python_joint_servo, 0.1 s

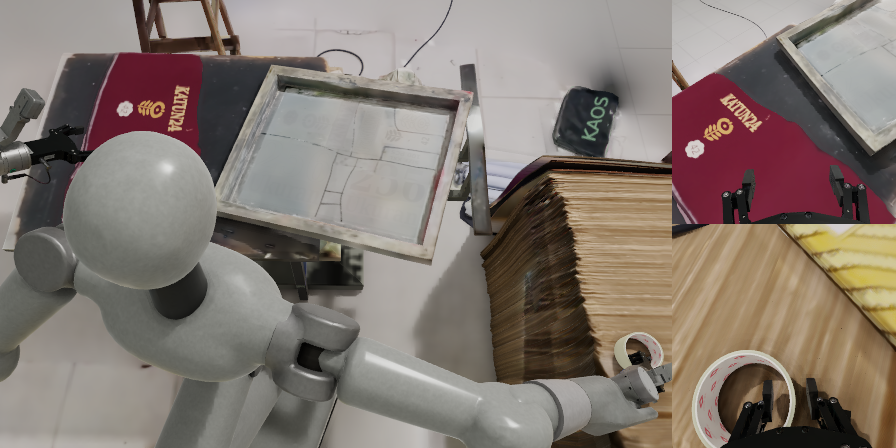R joints 22 86 -69 -39 121 15 9, 274 -880 82, 47 -52 -72, -74 -67 0, 31. L joints 50 33 -77 -125 -31 45 -69, 262 428 276, 76 -31 -58, -39 -92 -1, 71. Camera -110 -293 1227, 37 14 -92, 36 -93 0
right.servo_j([0.387, 1.494, -1.213, -0.677, 2.108, 0.260, 0.160])
right.gripper.move(0.031)
left.servo_j([0.880, 0.573, -1.337, -2.183, -0.542, 0.779, -1.200])
left.gripper.move(0.071)

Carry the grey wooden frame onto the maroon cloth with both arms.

right.servo_j([0.390, 1.493, -1.211, -0.669, 2.096, 0.274, 0.168])
right.gripper.move(0.032)
